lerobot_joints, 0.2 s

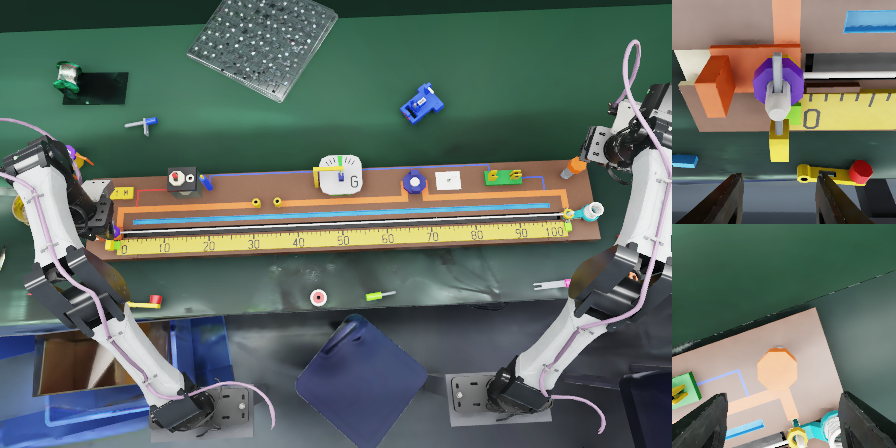R joints -27 127 122 -65 -3 -7, 463 -530 170, 34 -11 -93, -33 -95 -1, 54. L joints 26 138 127 -94 -7 27, 357 507 102, -28 0 -96, -2 -100 1, 33. Camera 81 24 1084, 27 -1 -96, -5 -100 0
{"right_j1.pos": -26.7, "right_j2.pos": 127.0, "right_j3.pos": 122.4, "right_j4.pos": -64.7, "right_j5.pos": -3.3, "right_j6.pos": -6.9, "right_grip.pos": 60, "left_j1.pos": 26.0, "left_j2.pos": 138.0, "left_j3.pos": 127.4, "left_j4.pos": -94.0, "left_j5.pos": -6.9, "left_j6.pos": 26.6, "left_grip.pos": 37}

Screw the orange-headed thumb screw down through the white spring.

{"right_j1.pos": -26.0, "right_j2.pos": 129.8, "right_j3.pos": 122.5, "right_j4.pos": -67.6, "right_j5.pos": -2.1, "right_j6.pos": -7.0, "right_grip.pos": 61, "left_j1.pos": 26.0, "left_j2.pos": 138.0, "left_j3.pos": 127.4, "left_j4.pos": -94.0, "left_j5.pos": -6.9, "left_j6.pos": 26.6, "left_grip.pos": 37}
